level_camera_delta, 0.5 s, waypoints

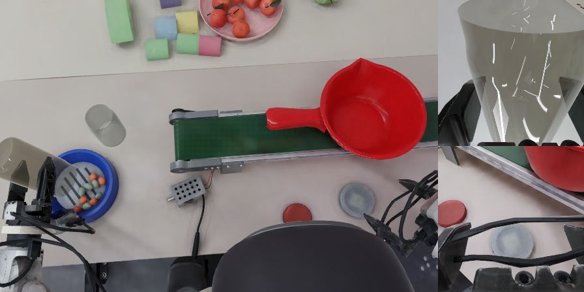R 289 636 111, -59 50 63, 73 1 69, 85. L -305 591 166, 3 -8 100, -86 51 7, 64. Camera 730, 0 95 32, 100 0 0

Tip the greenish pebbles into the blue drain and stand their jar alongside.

R500500500500500500501 L514490493497499468459
